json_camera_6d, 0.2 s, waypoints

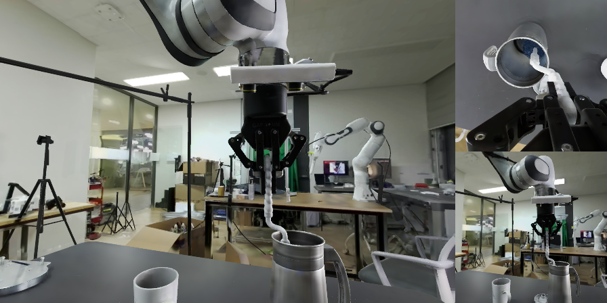R 68 58 360, 3 100 -4, -100 3 4, 13. Camera 344, 1 -100 8
{"arm": {"position": [0.068, 0.058, 0.360], "rotation": [-0.042, -0.038, -0.998, -0.999, 0.030, 0.041], "gripper": 0.013}}

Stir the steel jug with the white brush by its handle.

{"arm": {"position": [0.117, 0.064, 0.390], "rotation": [-0.067, -0.093, -0.993, -0.998, -0.005, 0.067], "gripper": 0.000}}
